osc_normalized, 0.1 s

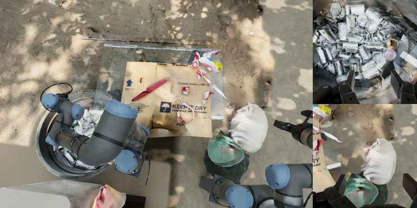R 373 -369 412, 45 -2 -89, 0 -100 2, 87. L 166 726 82, 0 0 -100, 73 -68 -1, 58. Camera 53 148 1246, 28 9 -96, 29 -96 0

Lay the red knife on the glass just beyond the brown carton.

[0.000, 0.000, 0.000, 0.000, 0.000, 0.000, -0.99, 0.198, -0.113, -0.020, 0.000, 0.000, -0.176, -0.33]
